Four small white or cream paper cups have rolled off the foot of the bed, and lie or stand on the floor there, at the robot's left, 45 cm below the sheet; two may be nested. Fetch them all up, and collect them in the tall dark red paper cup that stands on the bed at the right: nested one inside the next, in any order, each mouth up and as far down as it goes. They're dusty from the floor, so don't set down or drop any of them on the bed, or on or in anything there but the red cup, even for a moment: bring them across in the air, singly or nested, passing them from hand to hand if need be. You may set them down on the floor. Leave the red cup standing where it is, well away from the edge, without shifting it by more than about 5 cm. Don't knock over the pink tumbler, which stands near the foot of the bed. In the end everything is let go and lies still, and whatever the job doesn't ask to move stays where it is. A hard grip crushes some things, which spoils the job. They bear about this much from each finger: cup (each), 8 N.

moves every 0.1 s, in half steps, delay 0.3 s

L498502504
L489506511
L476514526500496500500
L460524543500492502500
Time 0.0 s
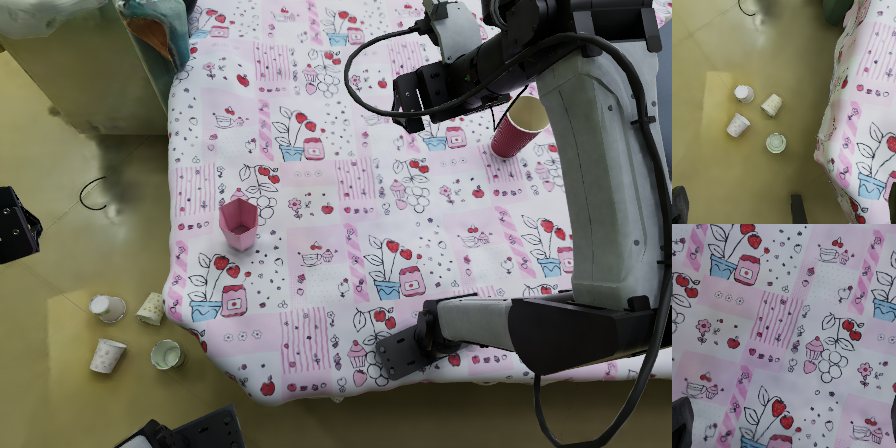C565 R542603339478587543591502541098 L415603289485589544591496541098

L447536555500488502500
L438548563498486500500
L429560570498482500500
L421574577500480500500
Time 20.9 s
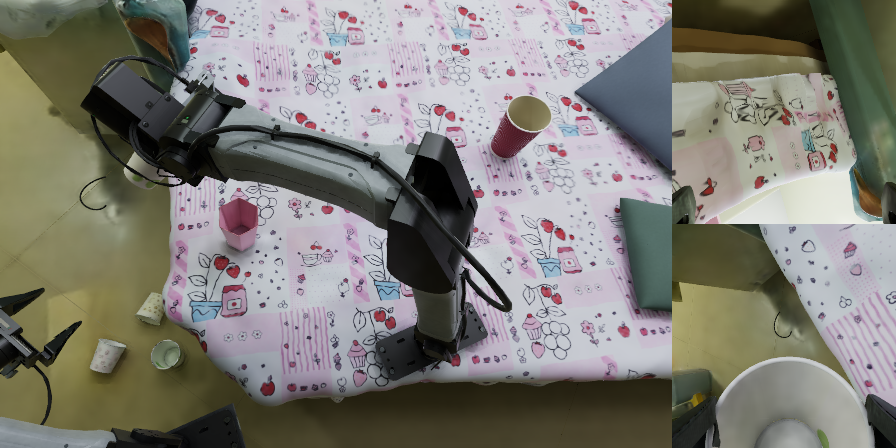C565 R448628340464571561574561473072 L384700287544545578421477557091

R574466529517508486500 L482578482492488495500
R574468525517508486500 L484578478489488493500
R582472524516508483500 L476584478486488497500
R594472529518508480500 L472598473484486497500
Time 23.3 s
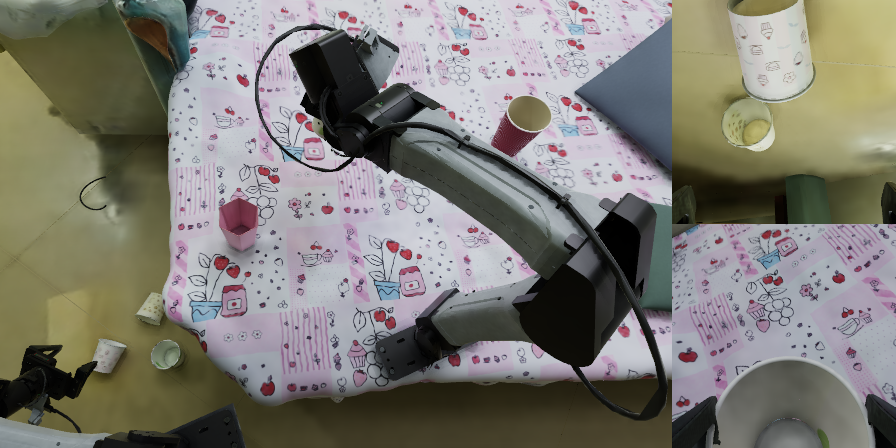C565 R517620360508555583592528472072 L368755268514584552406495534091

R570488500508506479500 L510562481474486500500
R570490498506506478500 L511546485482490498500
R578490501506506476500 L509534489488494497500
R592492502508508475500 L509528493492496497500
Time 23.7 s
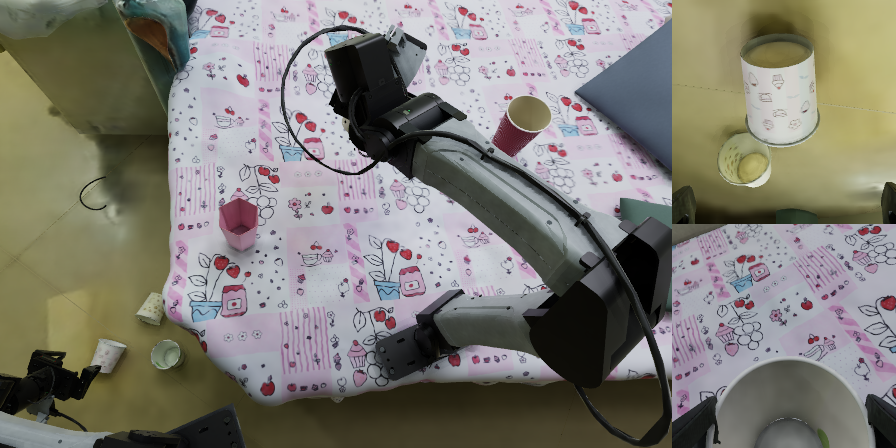C565 R529620361516551585593521470072 L368761266511590542404498528091

R566492498506506478500 L511528495494496497500
R564494498502504478500 L512526495494498497500
R572494501504506478500 L512526497
R584494500504508476500 L510522497
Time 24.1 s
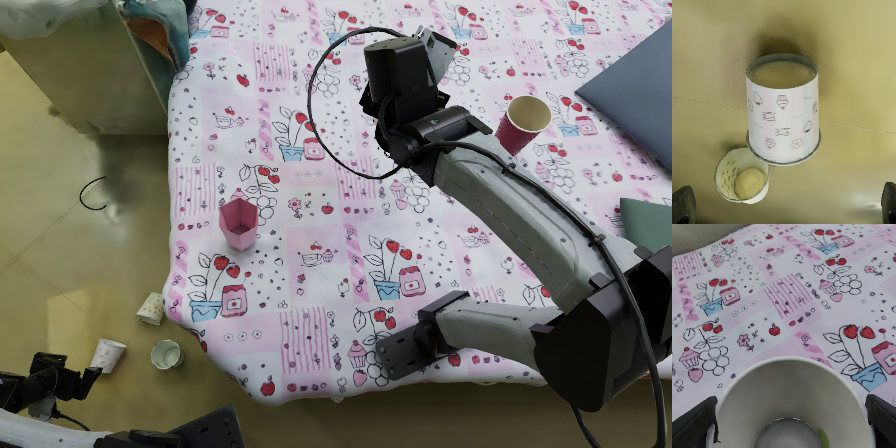C565 R542619363525545586593514466072 L367762265510592539404499526091

R560496497502504480500 L504512498
R549498496502500482500 L498504500
R540498498501500486500 L494500501
R541500496501500486500
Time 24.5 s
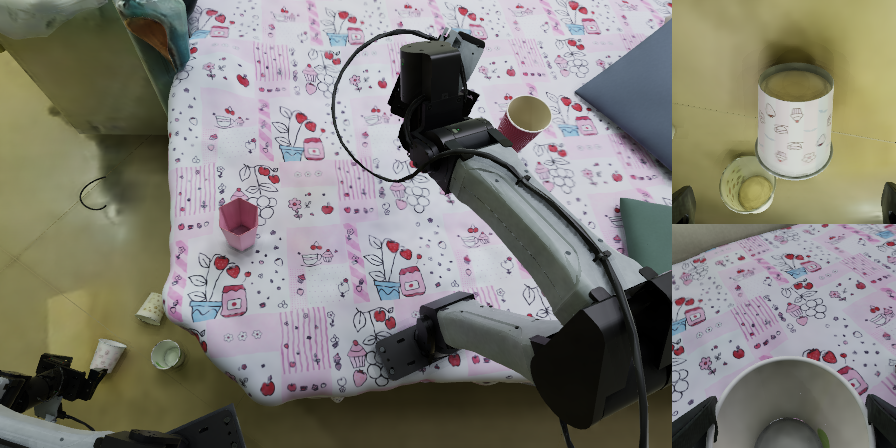C565 R554618364534539586592505461072 L370765264511592537403501526092

R532498497501500488500
R526500496501500490500
R520498498501498494500
R516498495501498494500
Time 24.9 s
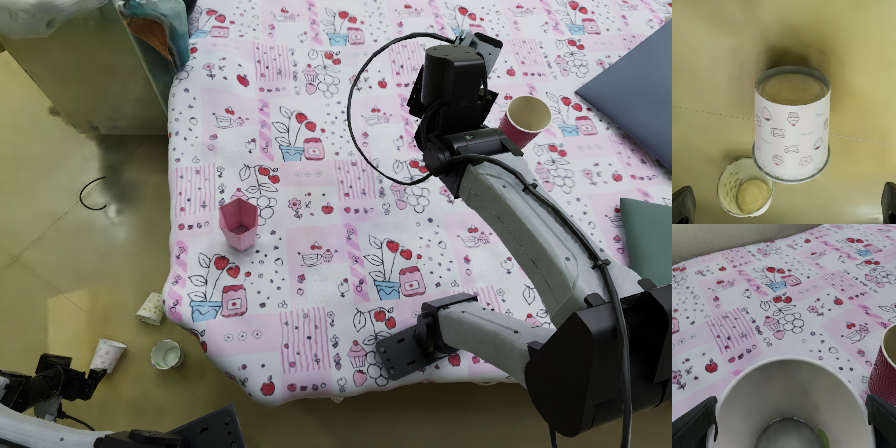C565 R561618365538535586592500460072 L369765265510592537403500526092

R514498495
R514498497502500496500
R514498497
R508498497500500496500
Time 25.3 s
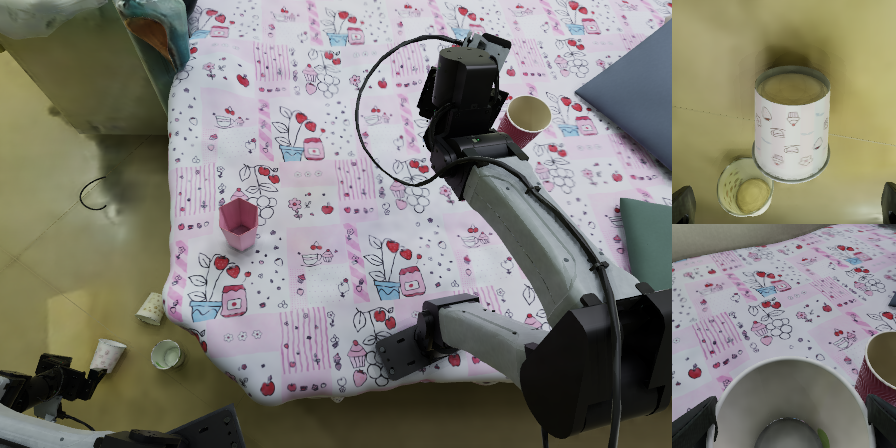C565 R565618365539534585591497459072 L369765265510592537403500526092

R505500494
R500500496
R500498496
R500500496
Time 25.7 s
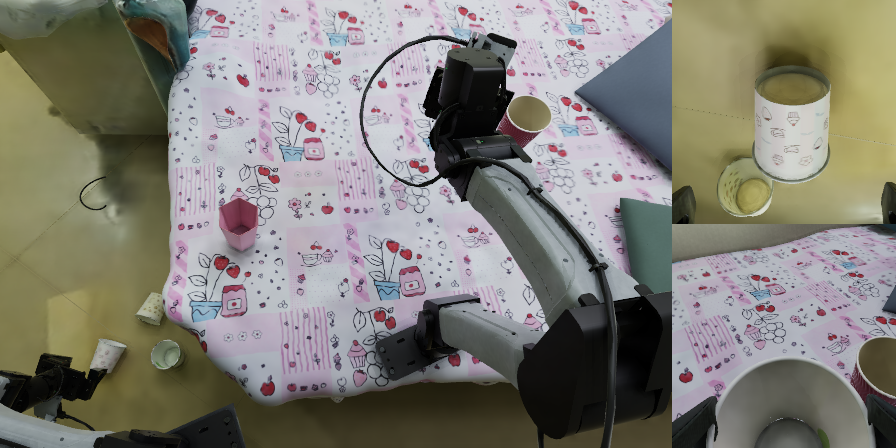C565 R567617366540533585591495459072 L369765265510592537403500526092

R500500496
R500500496
R500498496
hold
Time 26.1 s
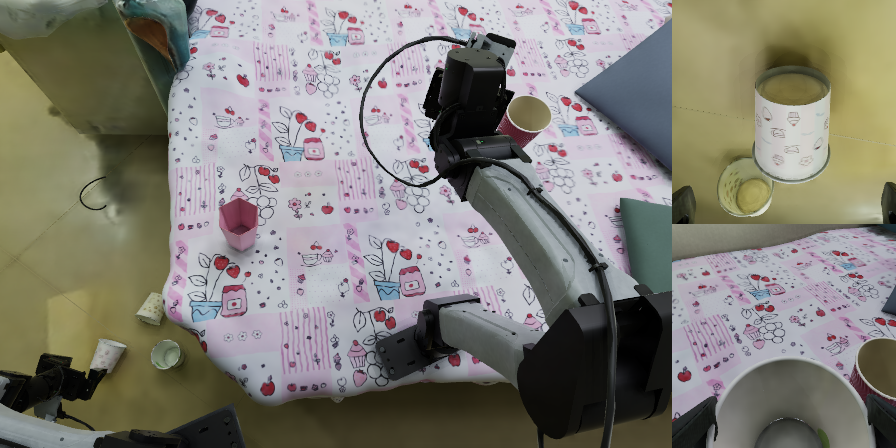C565 R567618365540533585591494459072 L369765265510592537403500526092

hold
hold
hold
R528496507 L499526506502502500505
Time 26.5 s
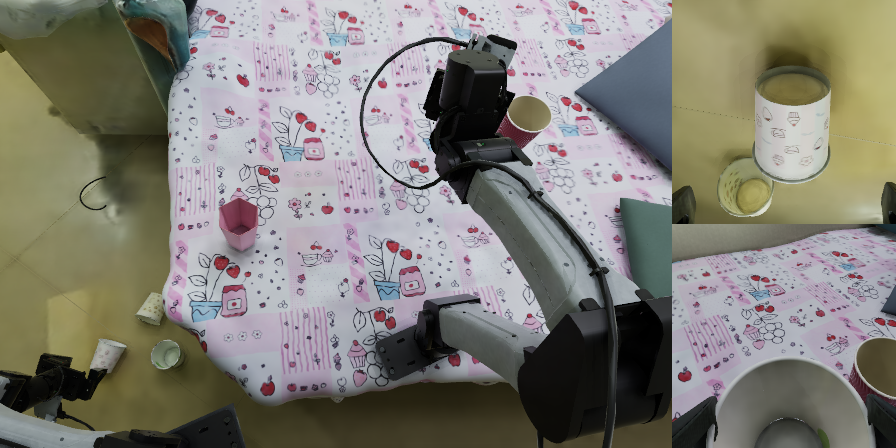C565 R567617365540533586591495459072 L369765265510592537403500526092

R557492515502500500500 L497552514504504500505
R574492521 L502566520
R572496525500494498500 L508562523
R564500528498492498500 L506552525
R561504532498490500500 L502540524
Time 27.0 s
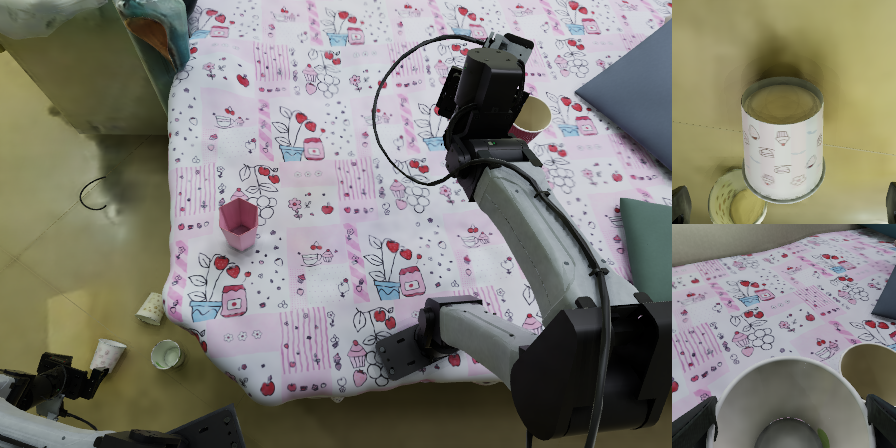C565 R577616366544531585589497455072 L368773266509592537404499527096

R563500536498490500500 L504536522
R555490535500490498500 L506528519
R555484537502488498500 L507522517503496494500
R559484537504490498500 L507518515503496494500
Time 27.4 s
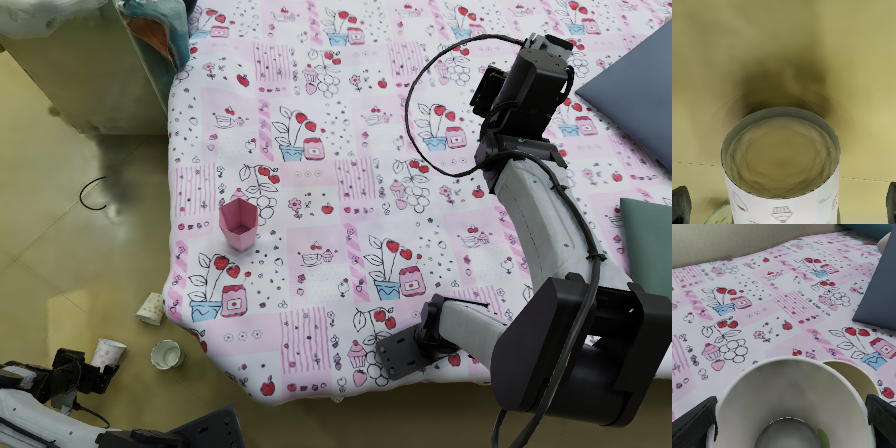C565 R591618368545532583589497454072 L368782269509592537404497529096

R555492537504490498500 L501508510
R545500536502490498500 L501500508
R527504531502490498500 L502496504
R516504526502492498500 L499496506
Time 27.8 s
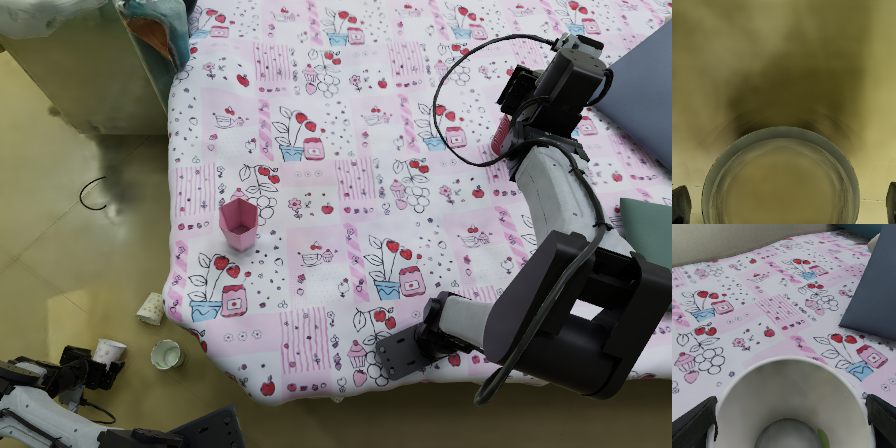C565 R603619371545531584588497453072 L369786271509592537404498528096

R506504523502494498500 L502496504
R502510518 L502496504
R503520514 L502496504
R503530512 L500498502
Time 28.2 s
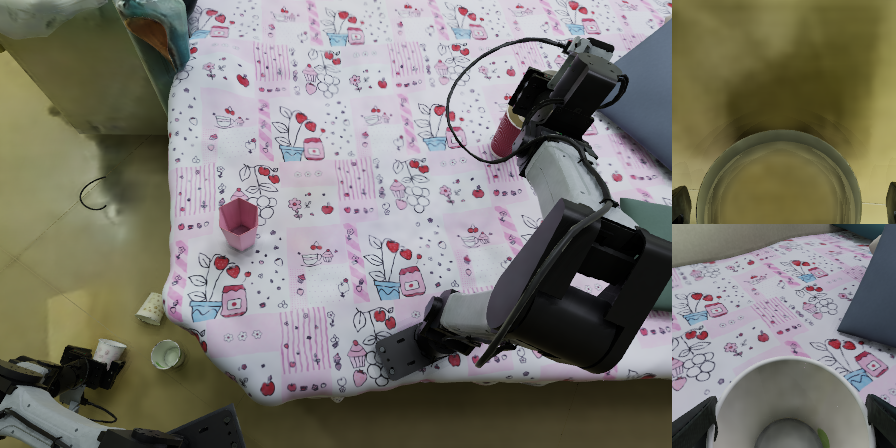C565 R607621373543530585590497456072 L369786271509592537404498528096

R503548508
R503562508494498503500
R503570508494498503500
R503570508494498503500
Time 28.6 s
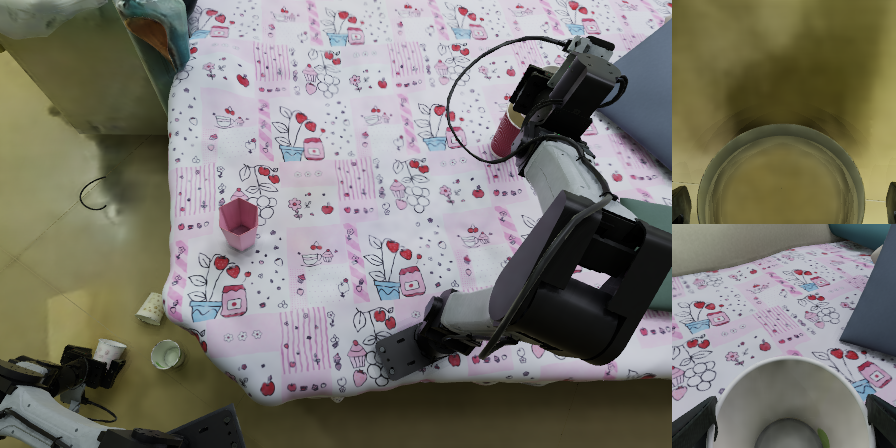C565 R607622375543527586590497456072 L369786272510592538404499527096

R501558506492498503500
R501552506492498503500
R501544506
R501546506
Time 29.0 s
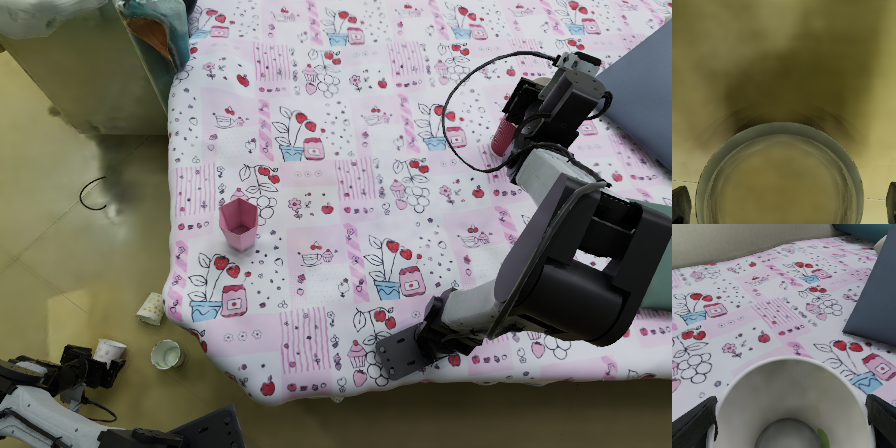C565 R608630375543528586590497456072 L369786272510592539404499527096

R502548504494498501500
R500538504494498501500
R500536504494498501500
R499534506
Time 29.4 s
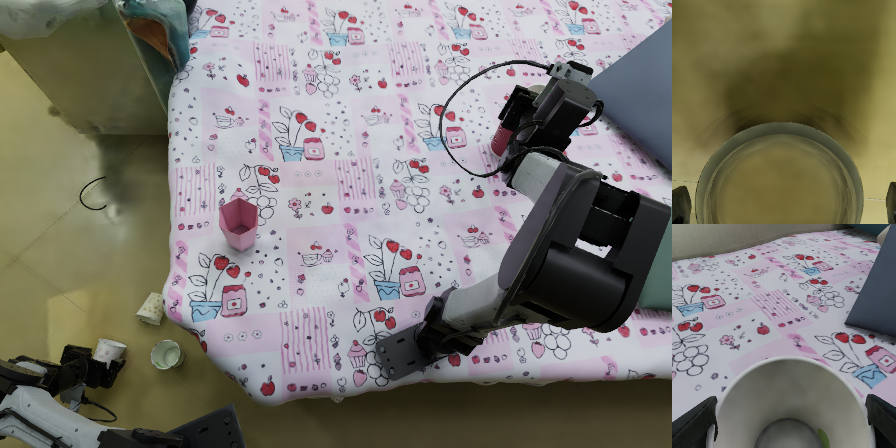C565 R608634376543528586590497456072 L369786272510592539404499527096

R501538506494498501500
R502540504494498501500
R500534504494498501500
R498528504494498503500
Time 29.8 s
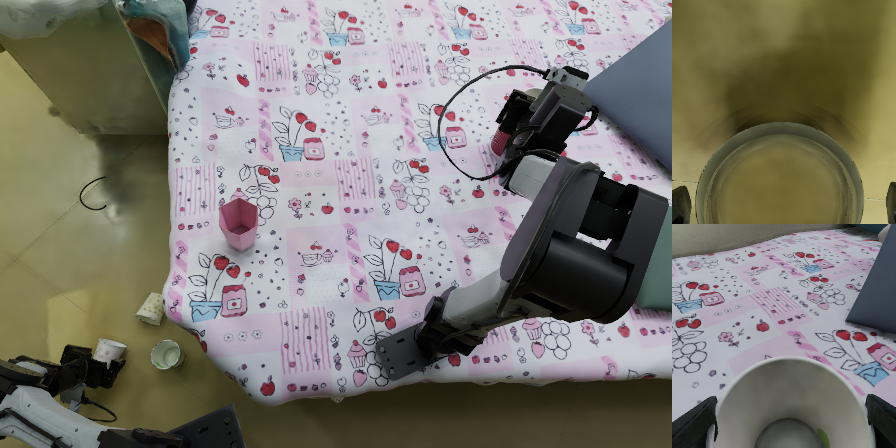C565 R609636376542527586590497457072 L369786272510592539404499527096

R498522504494498501500
R498522504
R498520504
R498520504
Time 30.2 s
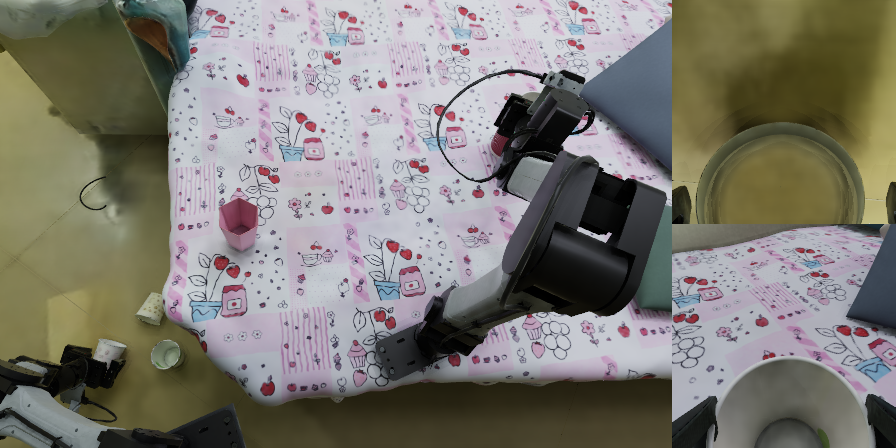C565 R609638376542528586590497457072 L369786272510592538404499527096

R498516502
R498510502
R498506502
hold
hold
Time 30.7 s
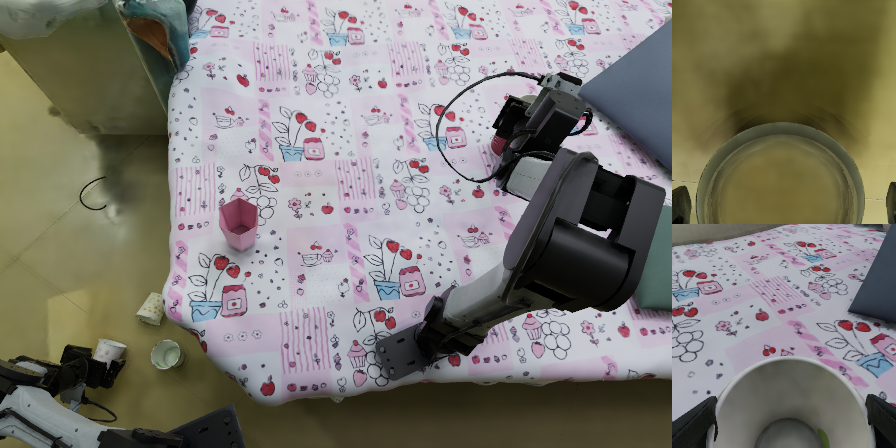C565 R609640376542530586590496457072 L369786272510592538404499527096

hold
hold
R500500500500500500519 L500500500500502500461
R500500500500500500519 L500498500500500500461
R500500500500500500509 L500498500500500500482
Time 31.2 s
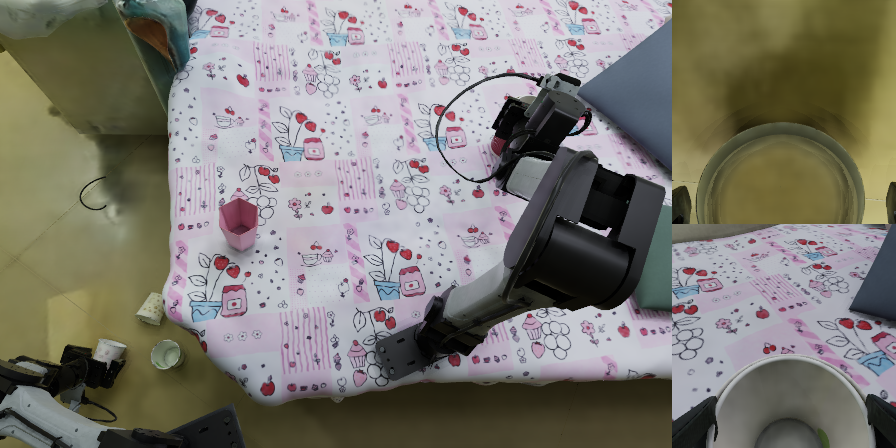C565 R609640376542530586590496457072 L369786272510592538404499527096

hold
hold
hold
R495484489
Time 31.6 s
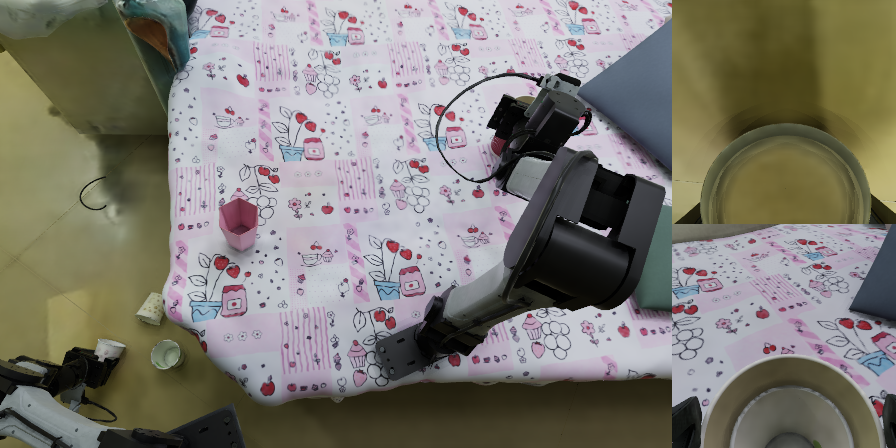C565 R609640376542530586590496457090 L370786272511592538404500527059

R490472481
R490466481
R490448481508500497500
R490452481506500499500
R490458479
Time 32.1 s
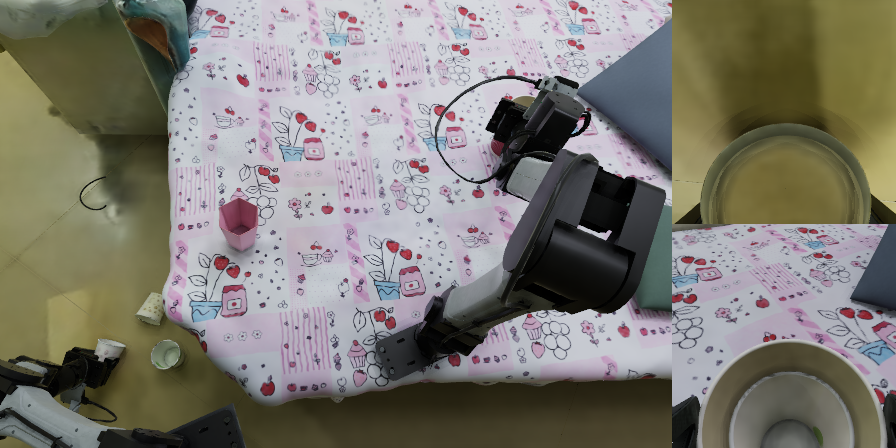C565 R608640374541533585590496457090 L370786272511592538404500527059

R492460481506502499500
R491464483506502499500
R493468483
R493470483
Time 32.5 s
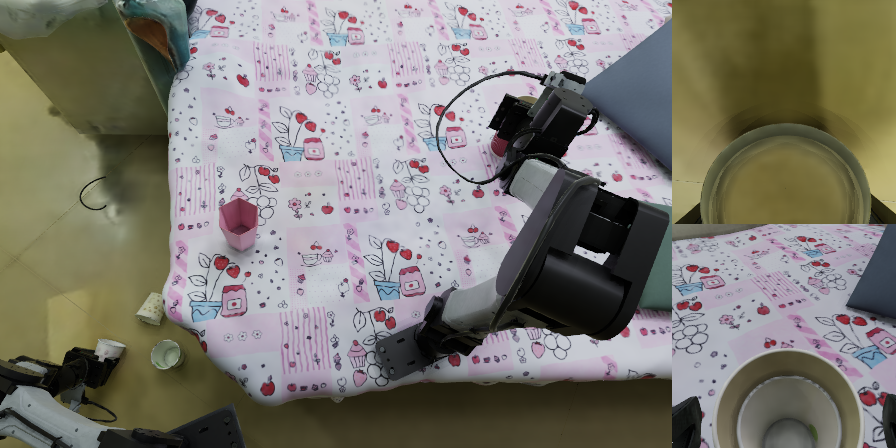C565 R607635372541532585590496457090 L370786272511592538404500527059

R491468485
R493470487
R495474491
R495480493
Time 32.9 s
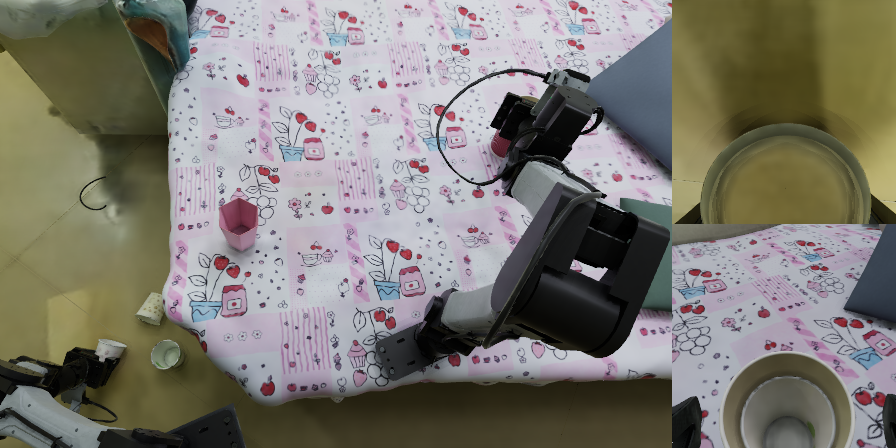C565 R606633370541532585590496457090 L370786272511592539404500527059

R495482493
R497482494 L496498502
R494482495 L496500502
R496486496 L496500502
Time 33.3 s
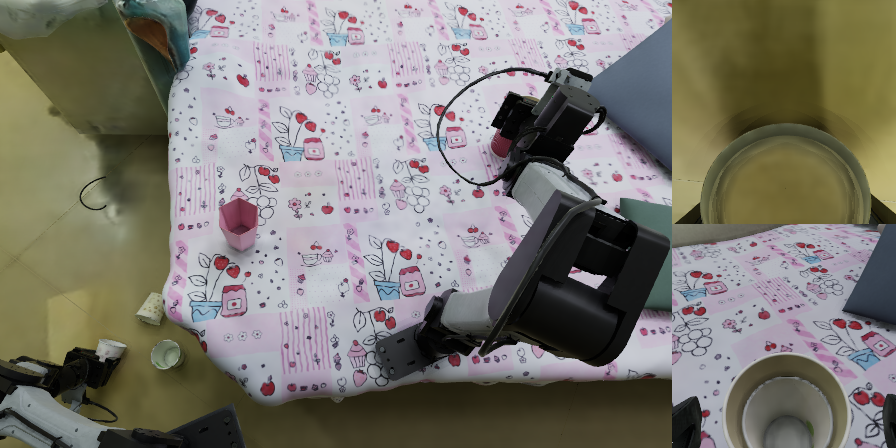C565 R606632370541532585590496457090 L370786272511592538404500527059

R496494498 L494498501
L494500501
L494500501
L494498501
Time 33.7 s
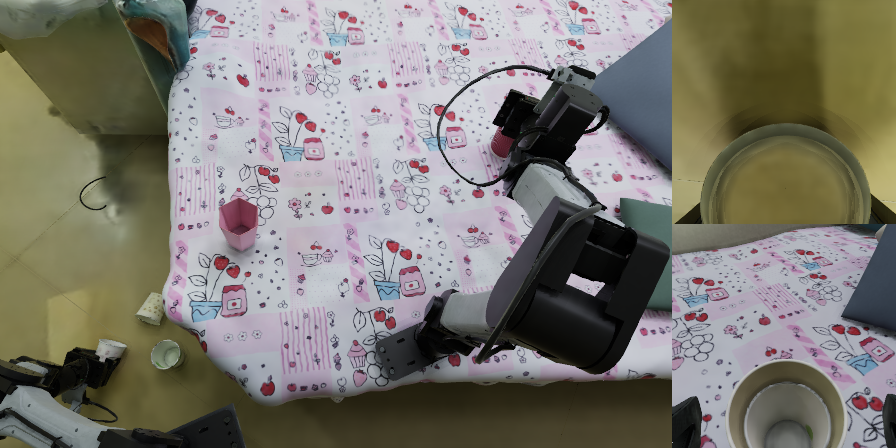C565 R605630369542530586590496457090 L370786272511592538404500527059

L494498501
L494500501
L494500501
R481478490498498502508 L486474505502502504500
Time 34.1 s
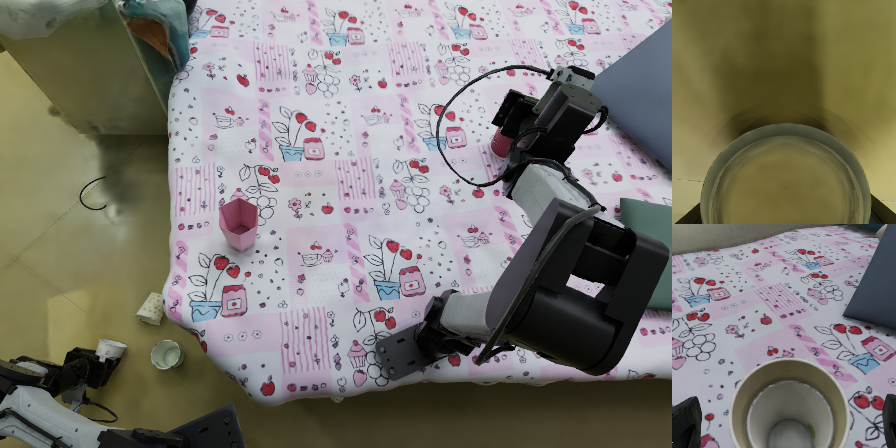C565 R605630369542530586590497457090 L370786272511592538404500527059

R461458482498496504508 L475448508501502506500
R442440481502494504500 L475430512503502506500
R435434482506496505500 L466420519507504509500
R433438482505496507500 L468420521509504509500
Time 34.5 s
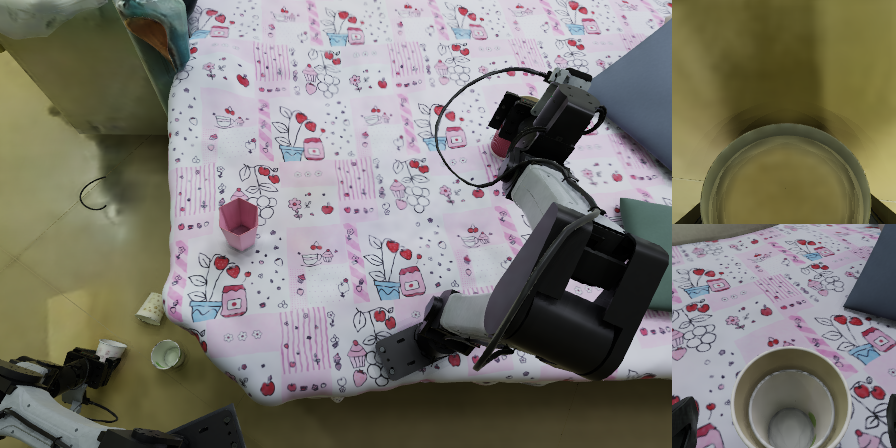C565 R601631367540536585591497459097 L372785271513592538404502527059

R459444492508500505500 L482442516508504505500
R459448492507500507500 L498442518510506503500
R449458487505498509500 L512436521512510501500
R433460482503496510500 L518424526516510499500
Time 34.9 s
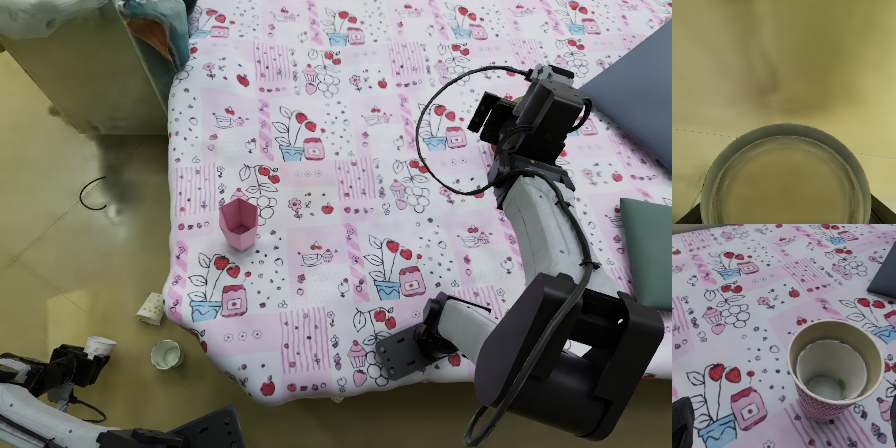C565 R589626362534539585593500463097 L367774273510592539404499527059

R453456488507498507500 L503432530516510503500
R453460490507498509500 L503426536518512504500
R445464485505498511500 L513420537520512502500
R431464482503496512500 L521410538520514502500
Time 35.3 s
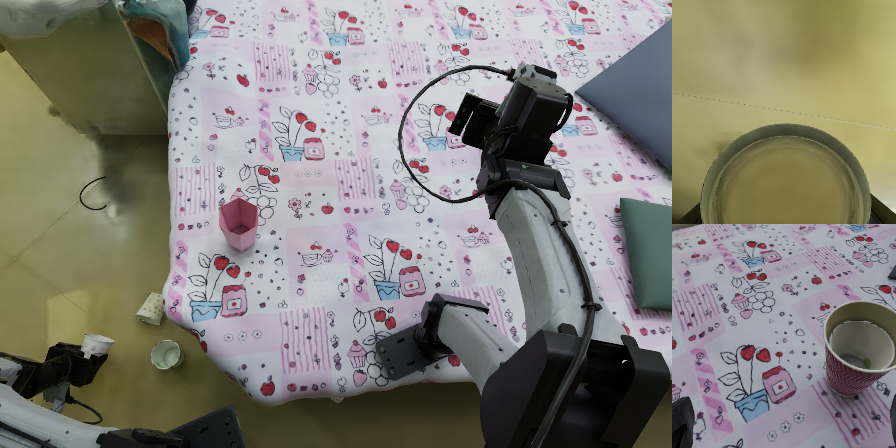C565 R578625357528544585594503467097 L370765273512591541404500529059

R453458490507500509500 L513426535518512502500
R455458490509500511500 L513424537520512504500
R447464483505498512500 L521418536522512504500
R432466478505494514500 L529410537522512502500
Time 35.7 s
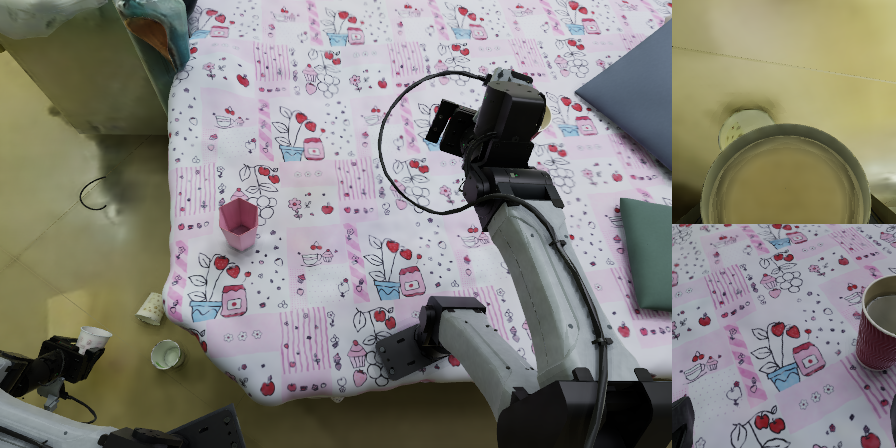C565 R567624353522548585596507472097 L372755277514588545405498533059

R451462489507498511500 L517426534520510502500
R451462487507500513500 L515424537522510504500
R445466483505498512500 L523420534522512504500
R432464478505496516500 L531410537522512502500
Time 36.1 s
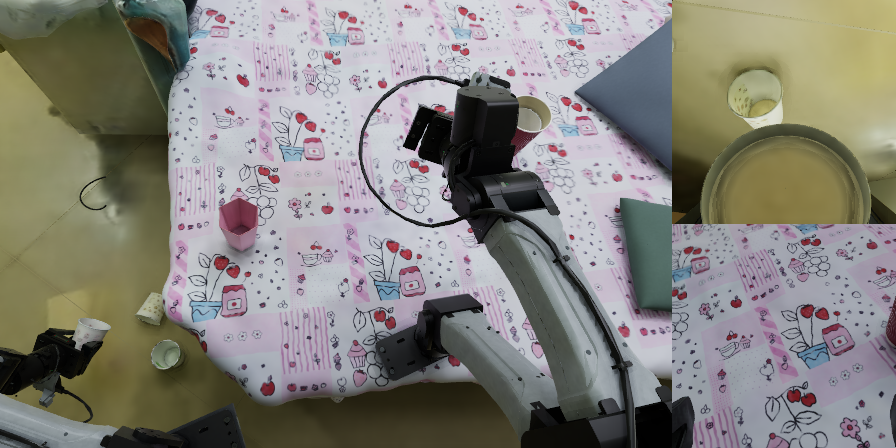C565 R556624348514551585597511477097 L375744280515585550407496536059

R453462486507500515500 L519424534522512504500
R451464486507500515500 L519422536522510506500
R444466481505498514500 L527420533522510504500
R430466476502496518500 L535410535522512502500
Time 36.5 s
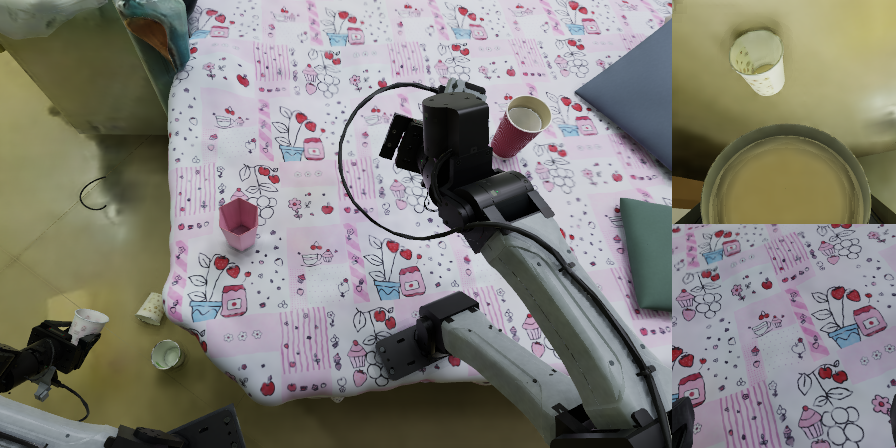C565 R545623343506553584597516483097 L378733283516582555408493538059

R451466487505500516500 L523426532522510504500
R449470487505502516500 L523424532522510504500
R442474481501500516500 L533422529522510502500
R426476475499496516500 L539412532524512502500
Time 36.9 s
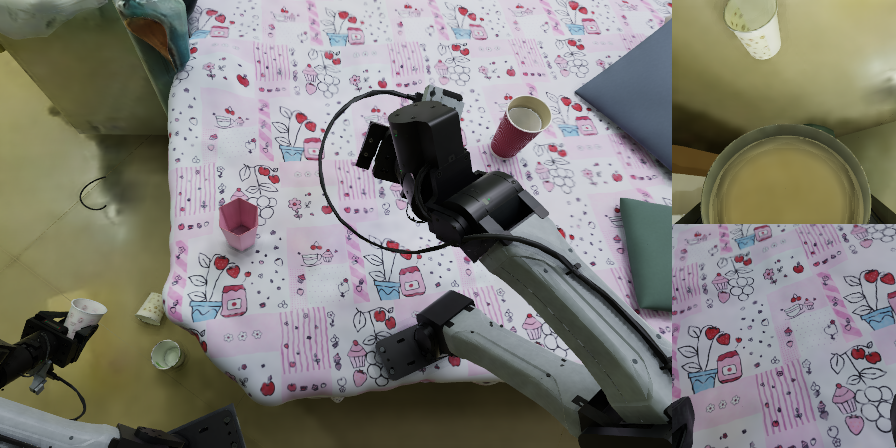C565 R534622338497554584597522489097 L381723287516579560409488541059

R447476487501500514500 L527426531522510504500
R447476487503502516500 L527426531522510504500
R440478480501500516500 L536426527522508502500
R424478473500496518500 L541414530522510502500
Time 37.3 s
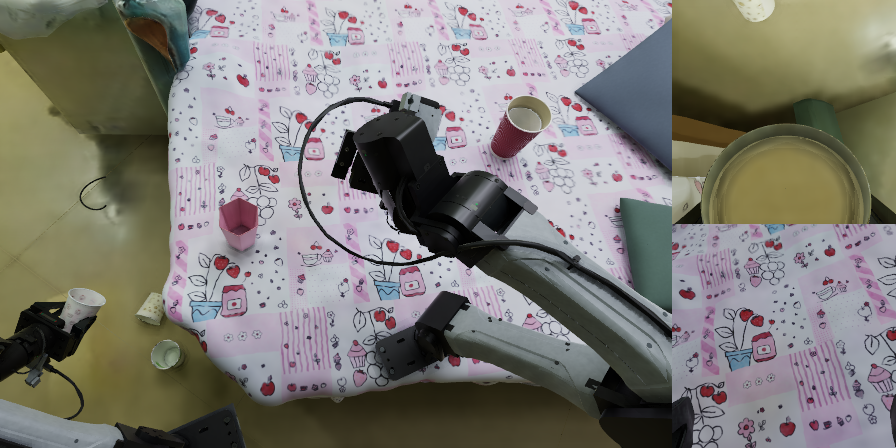C565 R524621332489556582596527494097 L384712290517574565411483542059

R443480485501500514500 L530428529520508502500
R445480483501502514500 L530428529520508500500
R438480476499500514500 L540426524520506498500
R424476471498498518500 L546416526522506498500
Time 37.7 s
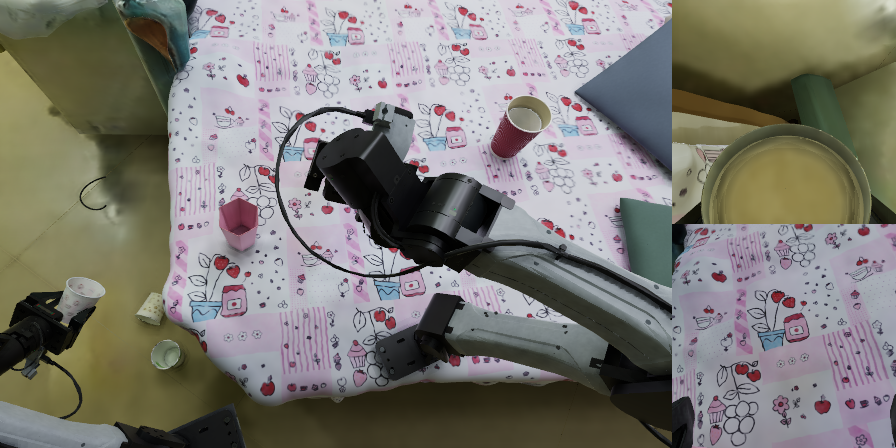C565 R513621327482557580595532498097 L387702293516570569413477544059

R442478481501500516500 L536430523520506498500
R442482481501500514500 L534430525520506498500
R434480476501500516500 L538428524520506498500
R421482469499498516500 L544416526522506498500
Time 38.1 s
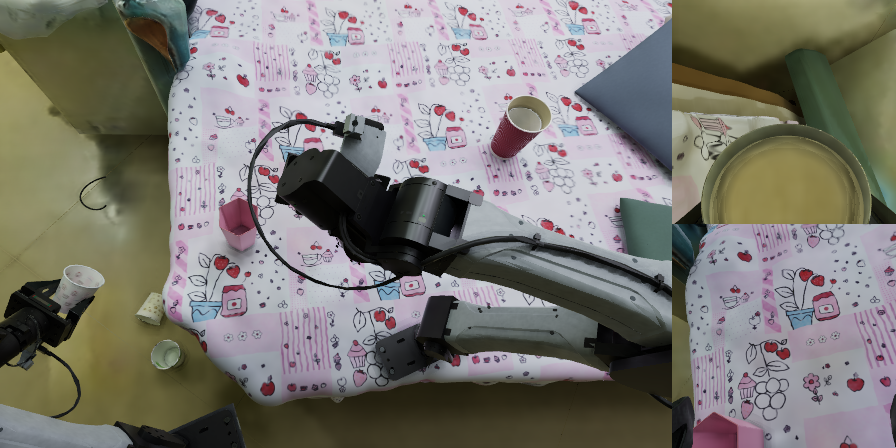C565 R503621321476558577593537501097 L391691296517566574415472544059

R438482480499500514500 L534430523520506498500
R438482480499500516500 L534432521518506498500
R428480475500500518500 L540430522518506498500
R413482468498496520500 L546418524520508498500
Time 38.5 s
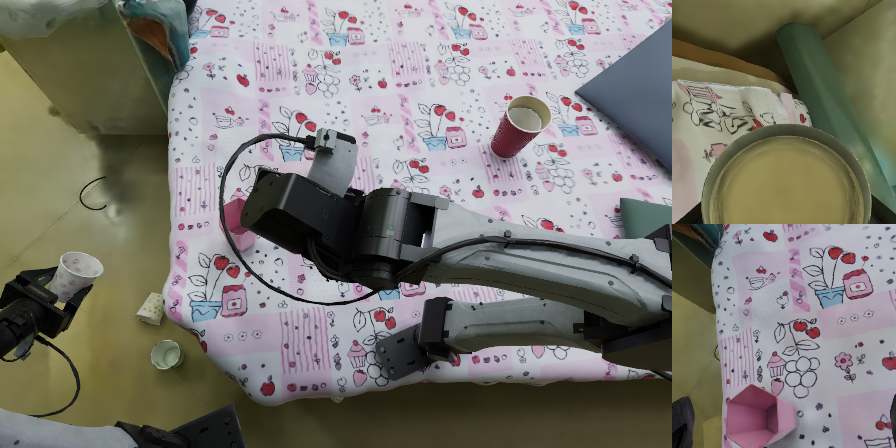C565 R493622315470559575591541504097 L394681299516560578417466544059

R432484480501500516500 L536432519518506498500
R433486482499500516500 L535442517516506495500
R424486477498498518500 L537448513515506493500
R410488470498496518500 L541442516516508495500
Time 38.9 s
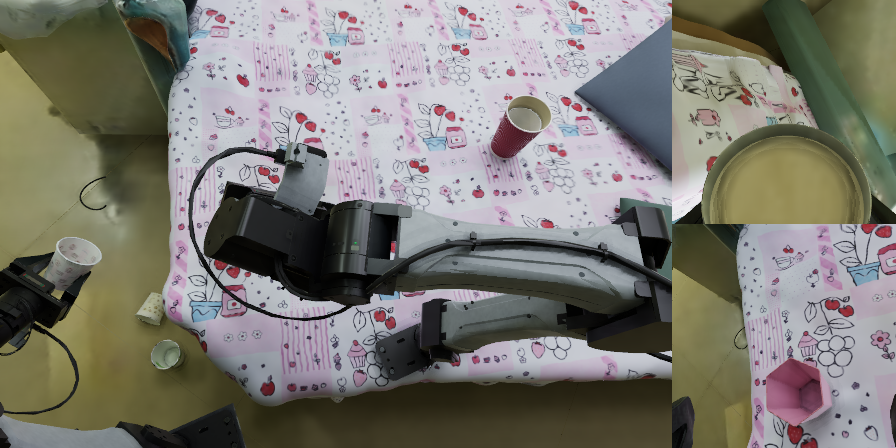C565 R483622309463558573588547507097 L398670303516555582419461543059

R430492478499498514500 L533450513514508495500
R430494480499500514500 L531458511512506495500
R422494479499500516500 L529466511511506495500
R408498474496498518500 L533462511512506495500
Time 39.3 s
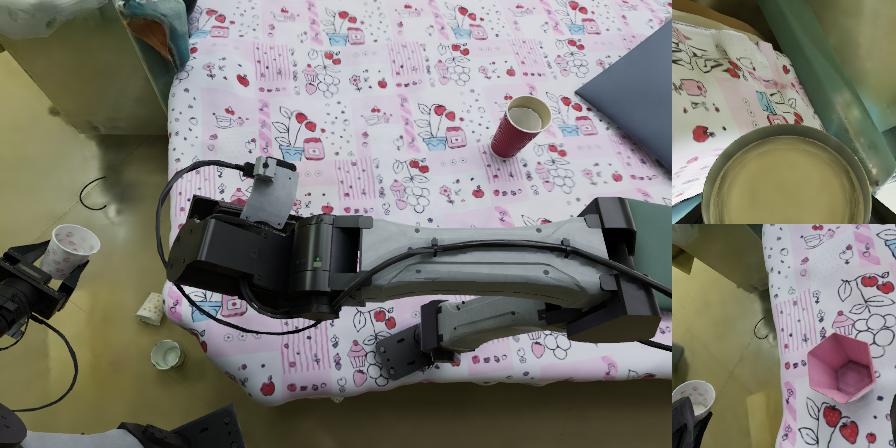C565 R473623304457557570585553508097 L400663305517551584420458542059

R433498484499498512500 L527470509511506495500
R433502486499498512500 L524482502509506493500
R423504481497496516500 L520492500507506495500
R416510478497496516500 L520494500505506494500
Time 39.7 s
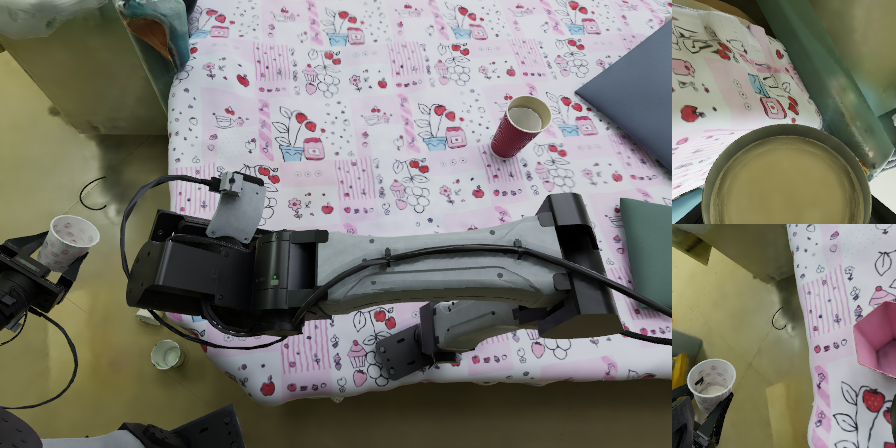C565 R462625300453556568581558509097 L402658307517548586420456541059

R414520478495494514500 L518494500505506494500
R410522478495494514500 L518494500505506494500
R421518481495494512500 L516496499504504496500
R421524485495494512500 L512496501
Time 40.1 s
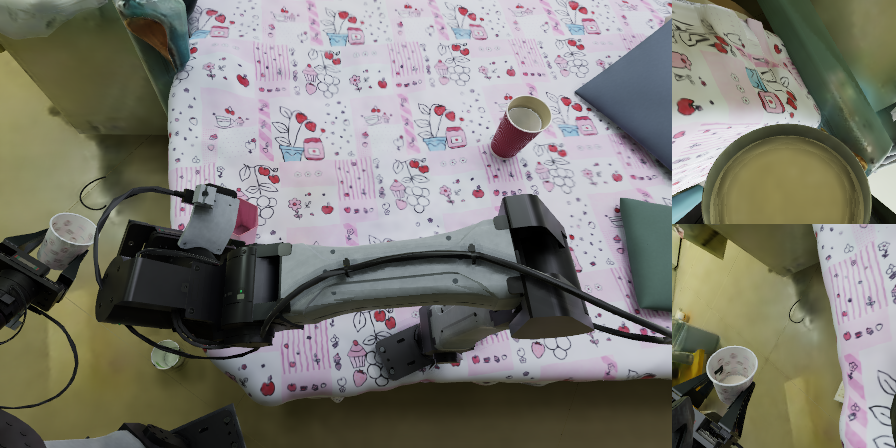C565 R452627297447553567576564509097 L402658307517548586420456541059

R415526488497494514500 L506496501
R430520492497496510500 L500496502
R436528498497494506500
R427524503497494510500
